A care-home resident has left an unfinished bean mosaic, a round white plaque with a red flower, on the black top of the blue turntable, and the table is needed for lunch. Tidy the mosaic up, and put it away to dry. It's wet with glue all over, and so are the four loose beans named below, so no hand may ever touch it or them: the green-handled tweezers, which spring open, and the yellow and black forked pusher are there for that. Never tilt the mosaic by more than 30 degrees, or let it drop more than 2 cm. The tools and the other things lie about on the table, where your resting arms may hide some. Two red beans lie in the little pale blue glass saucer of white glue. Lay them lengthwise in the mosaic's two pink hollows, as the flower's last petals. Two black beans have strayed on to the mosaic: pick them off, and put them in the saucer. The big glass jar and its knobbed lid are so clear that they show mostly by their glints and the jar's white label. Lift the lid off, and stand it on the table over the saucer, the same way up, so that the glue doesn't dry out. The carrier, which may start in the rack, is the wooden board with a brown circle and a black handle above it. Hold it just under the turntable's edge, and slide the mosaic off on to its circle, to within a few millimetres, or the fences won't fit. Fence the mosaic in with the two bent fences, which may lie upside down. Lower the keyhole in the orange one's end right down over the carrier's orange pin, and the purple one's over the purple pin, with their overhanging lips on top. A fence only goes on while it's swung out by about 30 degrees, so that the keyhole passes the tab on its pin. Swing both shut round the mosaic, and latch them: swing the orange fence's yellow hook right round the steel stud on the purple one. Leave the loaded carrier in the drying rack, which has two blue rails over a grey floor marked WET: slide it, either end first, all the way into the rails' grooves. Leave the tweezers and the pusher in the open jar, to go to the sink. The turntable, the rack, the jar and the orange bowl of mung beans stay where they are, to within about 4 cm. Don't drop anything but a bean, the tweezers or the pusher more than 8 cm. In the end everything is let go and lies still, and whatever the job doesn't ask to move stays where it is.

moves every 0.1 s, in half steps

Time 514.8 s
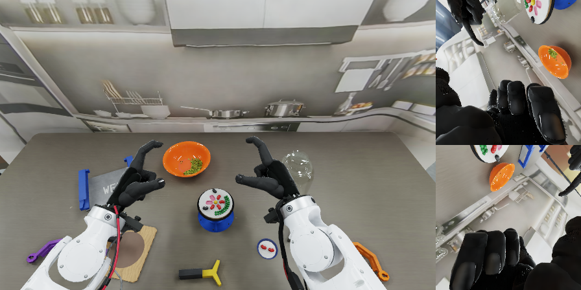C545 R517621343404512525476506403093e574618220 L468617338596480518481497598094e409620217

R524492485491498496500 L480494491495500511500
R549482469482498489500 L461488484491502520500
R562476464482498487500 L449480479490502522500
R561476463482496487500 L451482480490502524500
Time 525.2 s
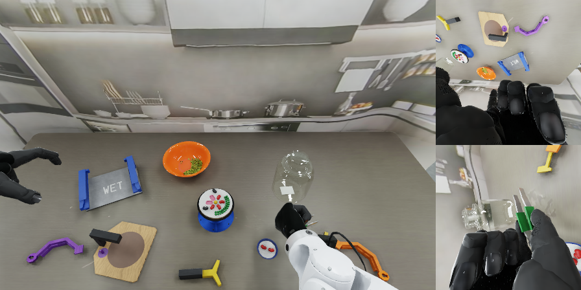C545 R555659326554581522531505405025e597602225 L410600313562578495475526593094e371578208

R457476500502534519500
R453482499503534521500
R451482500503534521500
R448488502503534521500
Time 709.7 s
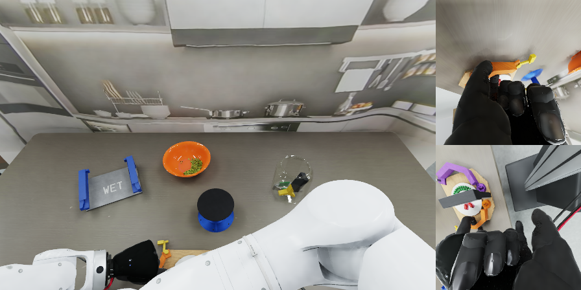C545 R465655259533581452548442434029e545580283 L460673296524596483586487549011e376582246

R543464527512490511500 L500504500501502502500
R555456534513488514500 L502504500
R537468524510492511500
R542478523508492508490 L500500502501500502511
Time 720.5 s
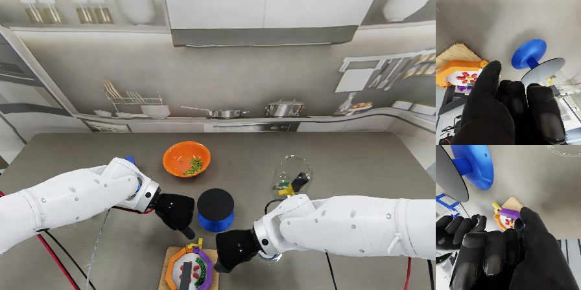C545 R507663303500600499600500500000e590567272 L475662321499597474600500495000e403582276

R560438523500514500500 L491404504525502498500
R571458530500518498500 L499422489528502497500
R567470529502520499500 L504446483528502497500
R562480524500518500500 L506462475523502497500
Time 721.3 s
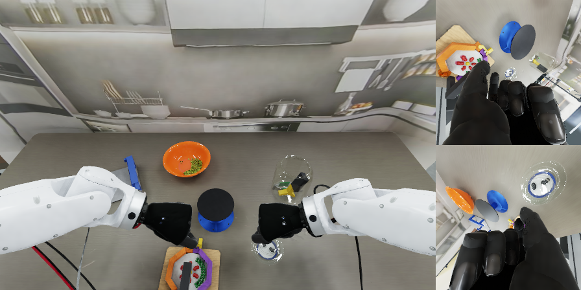C545 R531651314500600500597500475000e604559258 L477645311501600510600500493025e383574263

R554482522498516500500 L510502453521500499523
R548484522500514500500 L509504455516500500511
R540486520500512500500 L507502465513502499500
R526492511500508500500 L501502478508502500500
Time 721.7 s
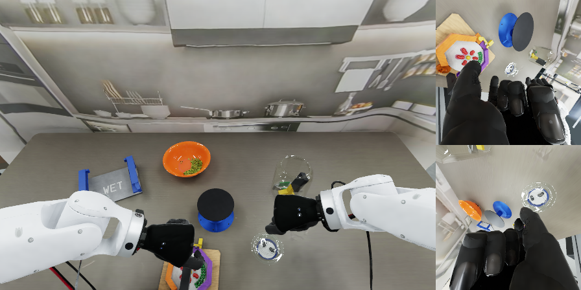C545 R540648317500600499594500467000e607558254 L480646303502598521600499492040e380574257

R513496505 L499510485510500500500
R506500501 L501516488512498501500
L500518484508500500500
L499514487508500500500
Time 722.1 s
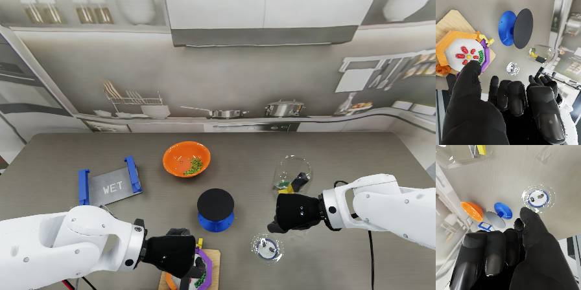C545 R540648318500600500594500466000e607558253 L480648300503596528600500492040e379575256

L498512491508500500500
L499512489508500500500
L498512491508500500500
L498510493506498501500
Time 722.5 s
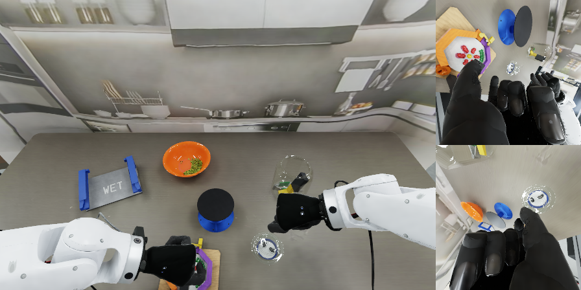C545 R541648318500600500594500466000e607558253 L481650298503594533600500491040e378576254

L497506497
L496504501
L495502503
L495502503
L495502505
L495502503
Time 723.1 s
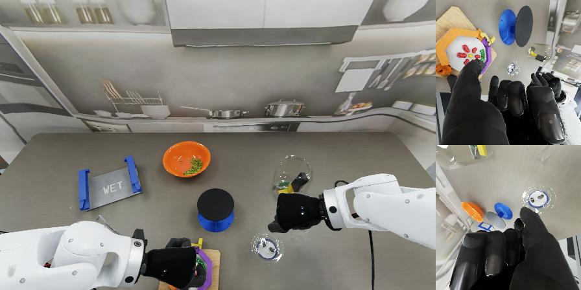C545 R541648318500600500594500466000e607558253 L481650297503594533600500492040e378576254

L497502503
hold
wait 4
L498524501
L496546501
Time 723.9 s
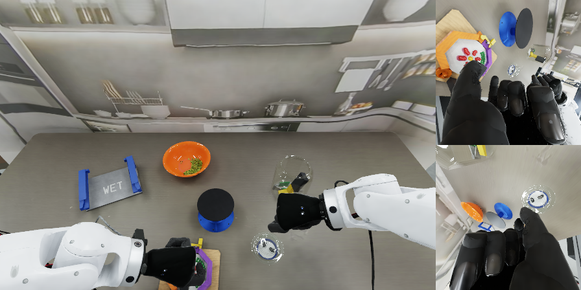C545 R541648318500600500594500466000e607558253 L480653299502594535600500492040e379577254

L495550497
L499538496
L502526490498500500482
L504522483498502500482
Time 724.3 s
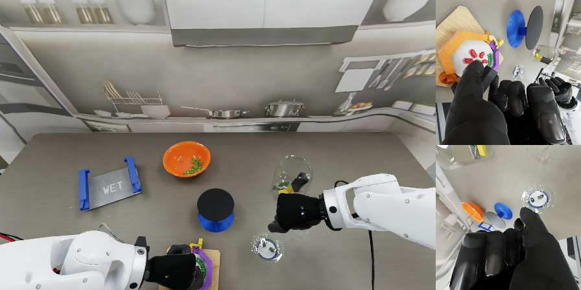C545 R541648318500600500594500466000e607558253 L480660297502594534600500492028e380580255

L503514486498502500479
L501506494500500500488
L500500498500500500495
L500500498500500500495
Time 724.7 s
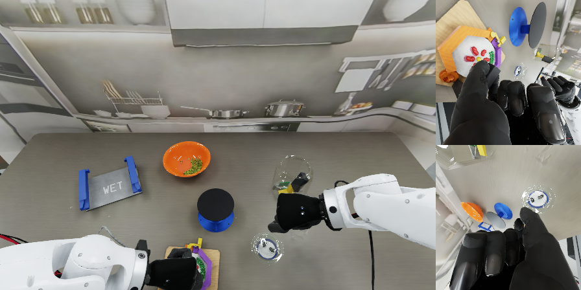C545 R541648318500600500594500466000e607558253 L480661297503594534600500492018e380580255

L500500498500500500495
L499480498500500500504
L499460498
L504444501
L507442504
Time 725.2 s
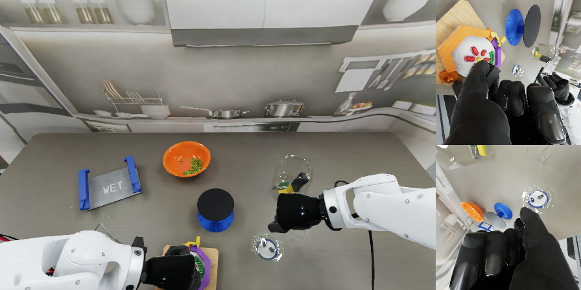C545 R541648318500600500594500466000e607558253 L480655296502594533600501492018e379577254

L505462503
L503482505
L501494502
L501494502
L502494500
L504494501
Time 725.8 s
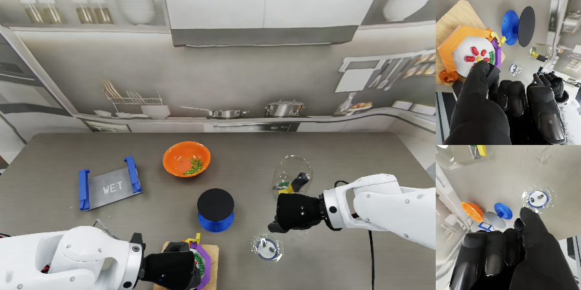C545 R541648318500600500594500466000e607558253 L480652296502594534600501492018e378576253

L504496501
hold
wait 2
L475498517500494500500
L449496531500488500500
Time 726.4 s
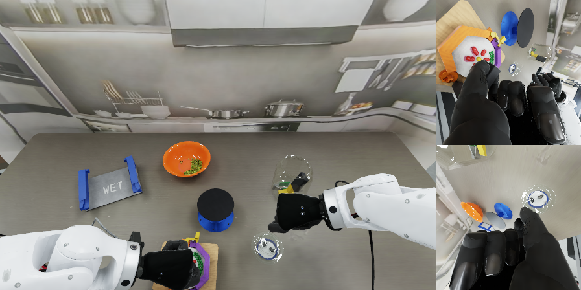C545 R541648318500600500594500466000e607558253 L478651298502594534600500494018e377575252

L454498530500488500500
L454498530500488500500
L446498534500486500500
L454500530501488502500
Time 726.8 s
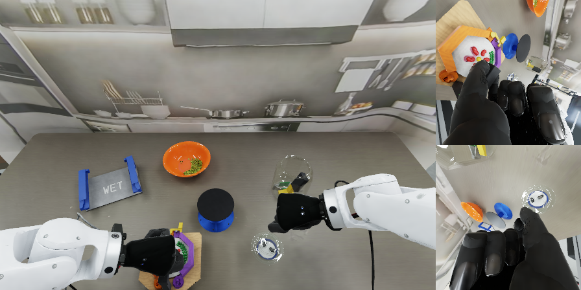C545 R541648318500600500594500466000e607558253 L468650304499594534600500503018e374572248

L454498528502490500500
L446496534500486498500
L451500531500488502500
L454498528501488502500
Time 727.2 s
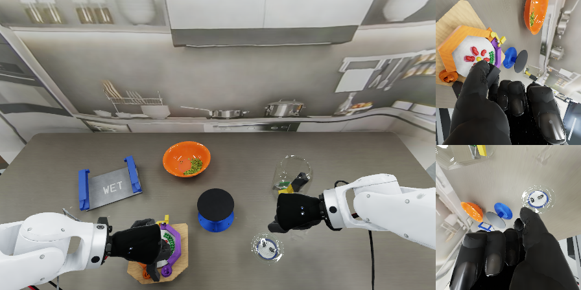C545 R541648318500600500594500466000e607558253 L460650309497594534599500510018e372569245

L447496532500486500500
L452498529500488500500
L454498530502490500500
L444498534502486500500
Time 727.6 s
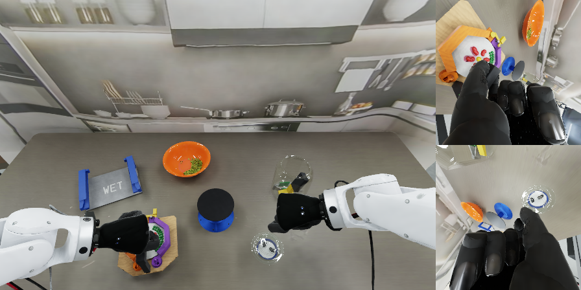C545 R541648318500600500594500466000e607558253 L451649314495594533598499518018e371568243

L452498529501488502500
L454498528500490500500
L446496534500486498500
L449498531501488502500
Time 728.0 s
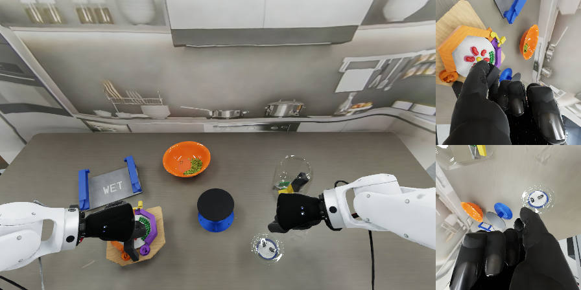C545 R541648318500600500594500466000e607558253 L441648320492594533597499526018e370566241

L456498526500490502500
L457498524500490500500
L452498529502488500500
L469498517500492500500
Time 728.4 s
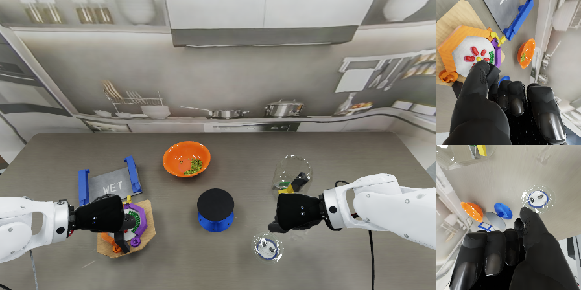C545 R541648318500600500594500466000e607558253 L434648325490594533595499532018e369565240

L476498515500494500500
L476498515
L474500514501494502500
L476500513501494502500
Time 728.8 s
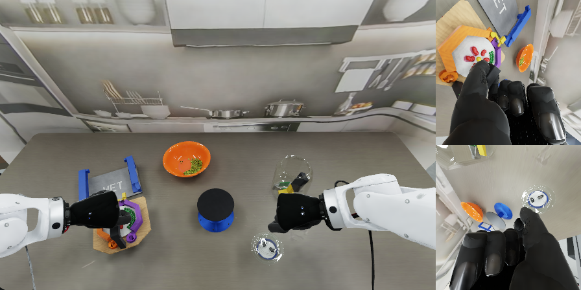C545 R541648318500600500594500466000e607558253 L431648327489594532594499535018e369565240

L479500509
L481498510500496500500
L481498510500494500500
L481500510
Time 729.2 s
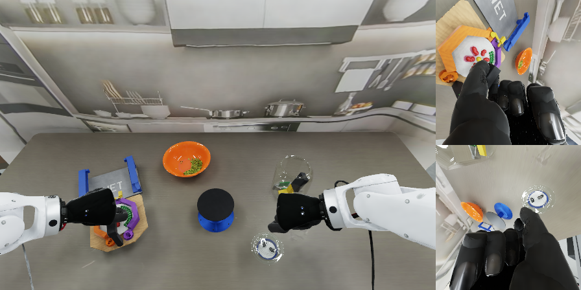C545 R541648318500600500594500466000e607558253 L428647328488594532593499537018e369565240

L484500508
L490500506
L495500503
L496500501
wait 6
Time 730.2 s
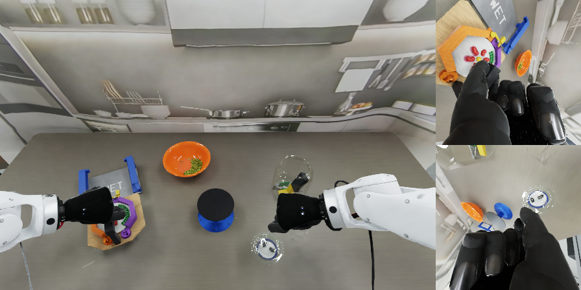C545 R541648318500600500594500466000e607558253 L426647329488594532593499538018e369565240

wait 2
L495502505500498500500
L487502509
L485502513
L486502515500498498500
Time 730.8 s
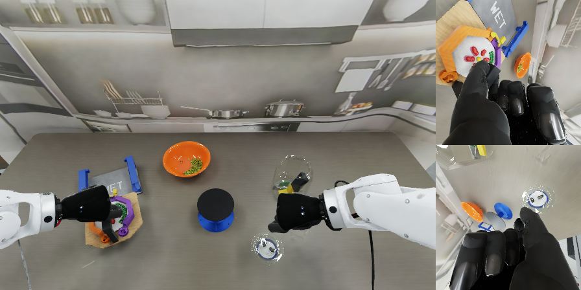C545 R541648318500600500594500466000e607558253 L424648331488594532592499539018e369565240

L489502518
L494502517
L496502516
L497500514
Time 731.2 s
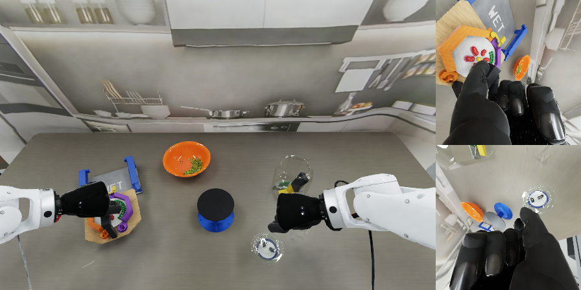C545 R541648318500600500594500466000e607558253 L422648334488594532592498540018e370566242

L497500514
L496500516
L498502510
L499500504
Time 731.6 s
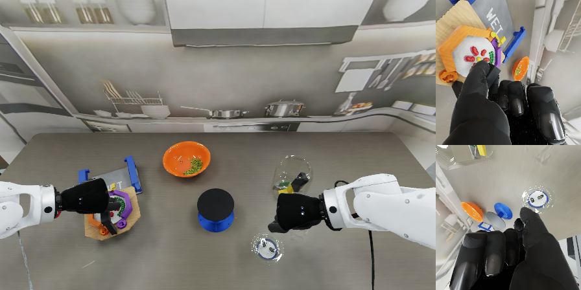C545 R541648318500600500594500466000e607558253 L421648336488594532592498540018e371566243

L502500500
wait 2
L500502508
L499504514
L495504521
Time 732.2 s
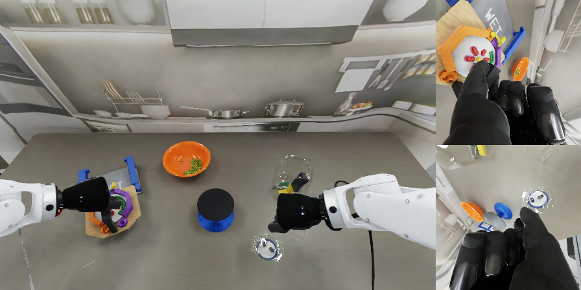C545 R541648318500600500594500466000e607558253 L421648338488594532592498539018e371567245

L490504524
L487502530
L486502532
L486500532
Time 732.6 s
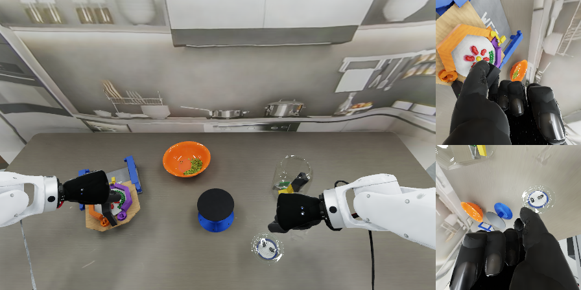C545 R541648318500600500594500466000e607558253 L419649344488594532592498539018e373569249

L485500529
L484502531
L486502532
L486502532
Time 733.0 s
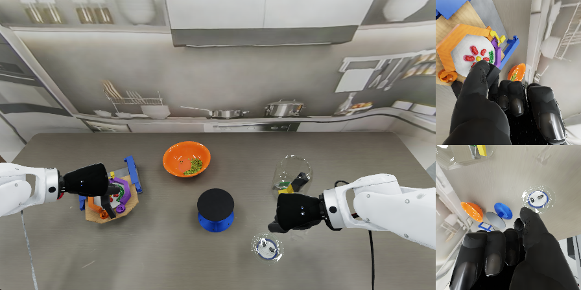C545 R541648318500600500594500466000e607558253 L416649350489594532592498539018e376570253

L484502531
L484502531
L484502531
L487502530
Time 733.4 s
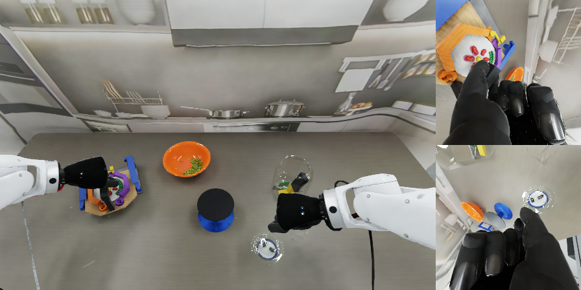C545 R541648318500600500594500466000e607558253 L413649356489594532592498539018e379572257

L487502530
L484502531
L485502529
L489502518
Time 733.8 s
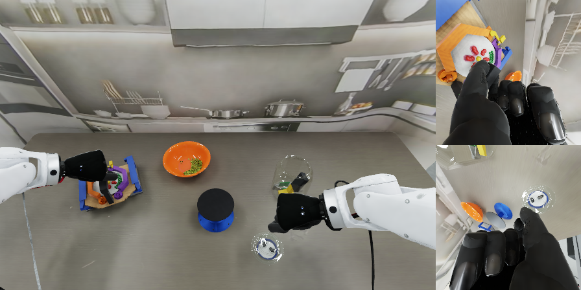C545 R541648318500600500594500466000e607558253 L411649362488594532592498539018e383573262

L492502515
L492502515
L492502515
L493502513
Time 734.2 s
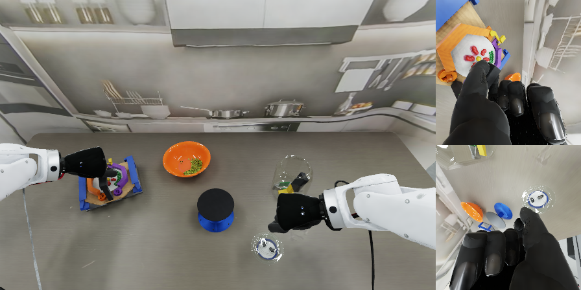C545 R541648318500600500594500466000e607558253 L410649364488594532592498539018e385574265

L493502511
L496502509
L496504509
L495504511
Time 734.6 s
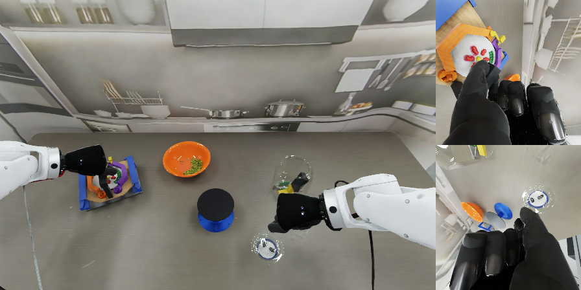C545 R541648318500600500594500466000e607558253 L409649367489594532592498539018e387575267

L494502509
L495502505
L496504501
L496504499
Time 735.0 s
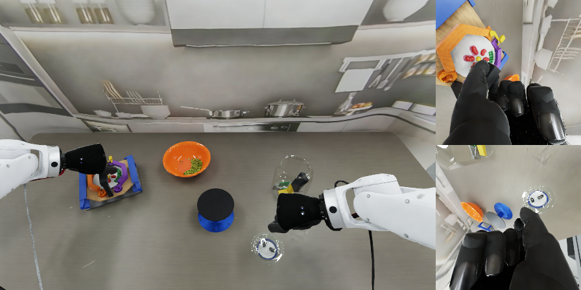C545 R541648318500600500594500466000e607558253 L409648367489594532592497539018e388575268

L496504499
L496504499
L496504499
L496502499
L496502499
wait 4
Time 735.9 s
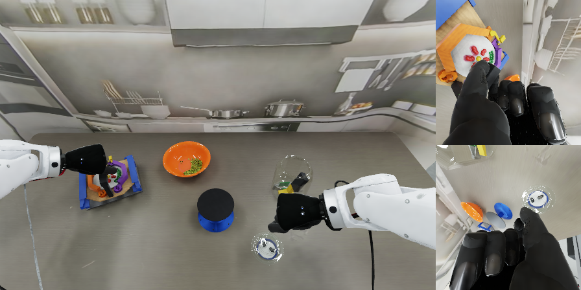C545 R541648318500600500594500466000e607558253 L409649367489594532592498539018e388575268

L495496503500500502520
L492492506500500502520
L497492505500500498511
L510494502
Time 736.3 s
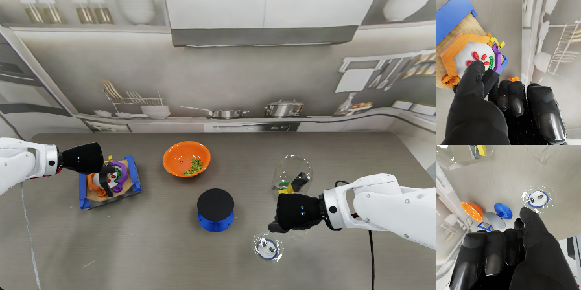C545 R541648318500600500594500466000e607558253 L406648368486594532592500540032e388574268

L516480496
L517466490
L517446488
L519438488
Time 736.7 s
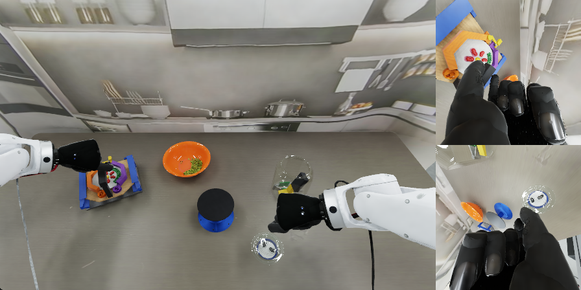C545 R541648318500600500594500466000e607558253 L406642366486594532591500541032e384571265

L520428493
L520424495
L517450498
L516478500
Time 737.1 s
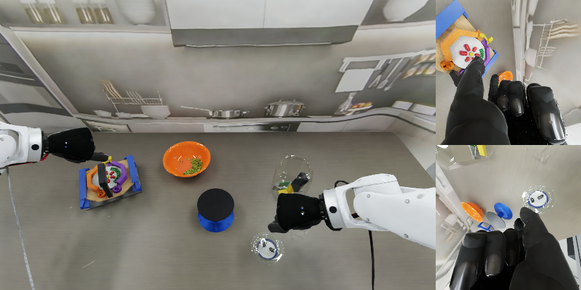C545 R541648318500600500594500466000e607558253 L407631365486594532591499540032e380566261

L515496498
L513496499
L513496499
L513496499
L511496499
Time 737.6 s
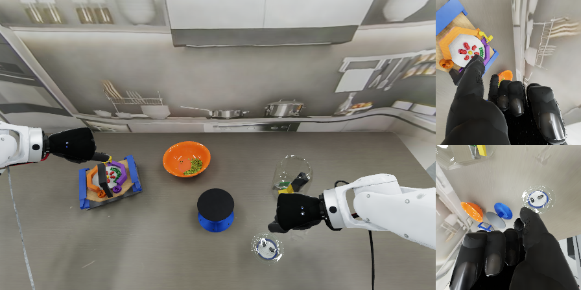C545 R541648318500600500594500466000e607558253 L408631365487594532592499540032e380566261

L508498500
L504498499
L502500500
hold
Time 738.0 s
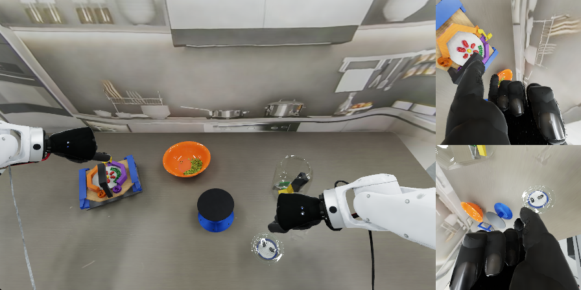C545 R541648318500600500594500466000e607558253 L409631365488594532592498539032e380566261

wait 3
R500500500500500500536
R500500500500500500536
R500500500500500500523
R500500500
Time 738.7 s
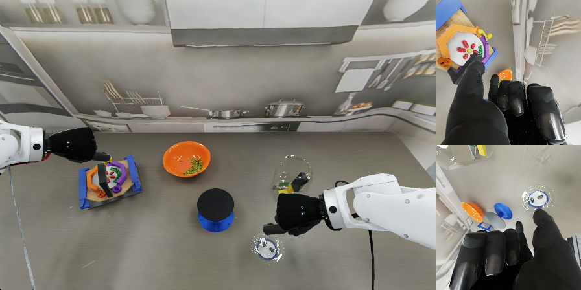C545 R541648318500600500594500466033e607558253 L409631365488594532592498539032e380566261

hold
R498500500
R498500500
R500500500
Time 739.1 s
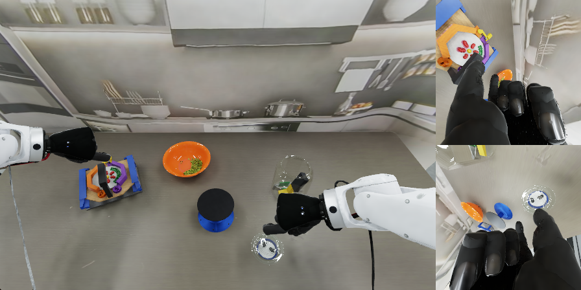C545 R541648318500600500594500466033e607558253 L409631365488594532592498539032e380566261

hold
hold
hold
hold
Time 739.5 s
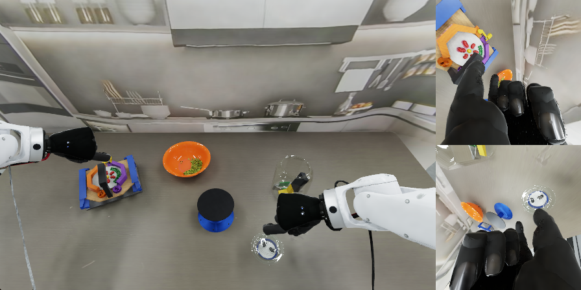C545 R541648318500600500594500466033e607558253 L409631365488594532592498539032e380566261

hold
hold
hold
hold
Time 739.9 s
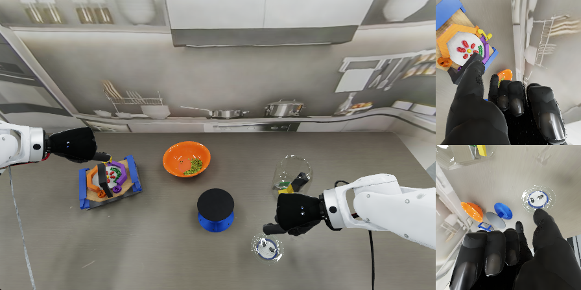C545 R541648318500600500594500466033e607558253 L409631365488594532592498539032e380566261

done
